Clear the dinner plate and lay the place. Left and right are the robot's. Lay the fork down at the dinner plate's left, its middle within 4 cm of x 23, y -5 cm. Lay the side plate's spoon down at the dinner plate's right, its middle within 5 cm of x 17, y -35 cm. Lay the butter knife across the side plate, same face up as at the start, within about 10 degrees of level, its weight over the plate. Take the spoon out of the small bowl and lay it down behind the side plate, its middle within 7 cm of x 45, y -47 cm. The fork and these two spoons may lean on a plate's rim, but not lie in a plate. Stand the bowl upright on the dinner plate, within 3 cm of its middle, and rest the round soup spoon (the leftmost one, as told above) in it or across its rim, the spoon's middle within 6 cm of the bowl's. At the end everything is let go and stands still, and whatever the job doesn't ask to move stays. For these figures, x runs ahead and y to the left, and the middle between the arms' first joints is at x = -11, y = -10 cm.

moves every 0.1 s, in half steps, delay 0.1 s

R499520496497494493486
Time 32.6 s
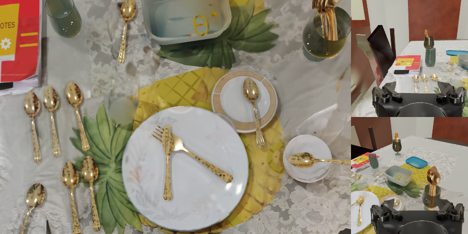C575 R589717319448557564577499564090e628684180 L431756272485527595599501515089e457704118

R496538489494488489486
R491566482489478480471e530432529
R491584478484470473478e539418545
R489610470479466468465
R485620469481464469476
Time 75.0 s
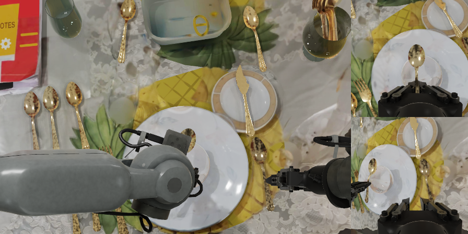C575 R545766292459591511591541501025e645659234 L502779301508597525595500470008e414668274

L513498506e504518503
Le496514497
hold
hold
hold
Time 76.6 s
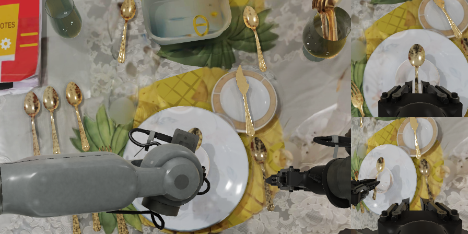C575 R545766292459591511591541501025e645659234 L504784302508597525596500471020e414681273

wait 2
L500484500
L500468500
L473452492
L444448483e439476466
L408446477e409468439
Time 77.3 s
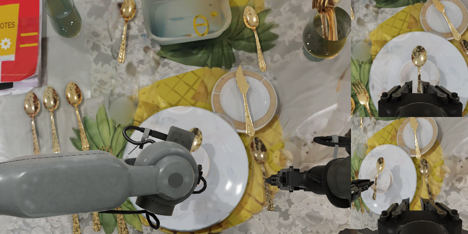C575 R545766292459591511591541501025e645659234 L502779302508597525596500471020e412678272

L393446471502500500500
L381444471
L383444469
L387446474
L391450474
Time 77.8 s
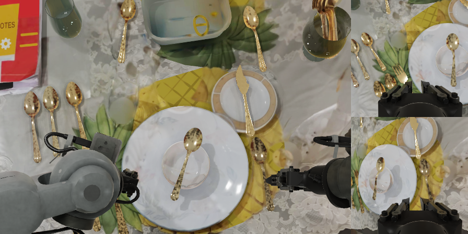C575 R545766292459591511591541501025e645659234 L471764295507596525596501471020e386667249

L416462478
L442472483e472456433
L473486490e489464470
L488494496
hold
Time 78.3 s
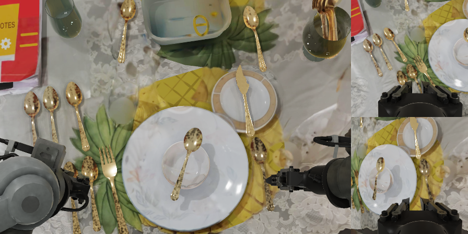C575 R545766292459591511591541501025e645659234 L455757292507596526596501471020e376659230

hold
hold
hold
hold
hold
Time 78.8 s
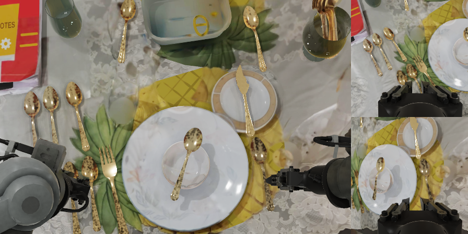C575 R545766292459591511591541501025e645659234 L455757292507596526596501471020e376659230

hold
hold
hold
hold
hold
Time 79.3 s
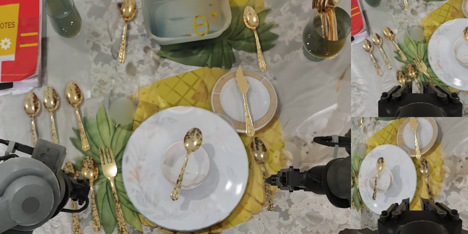C575 R545766292459591511591541501025e645659234 L455757292507596526596501471020e376659230

hold
hold
hold
hold
hold
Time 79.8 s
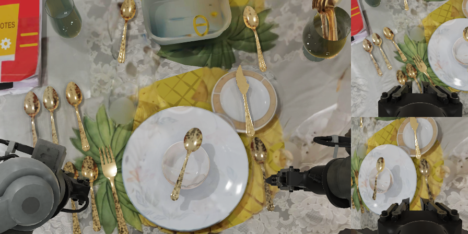C575 R545766292459591511591541501025e645659234 L455757292507596526596501471020e376659230

done
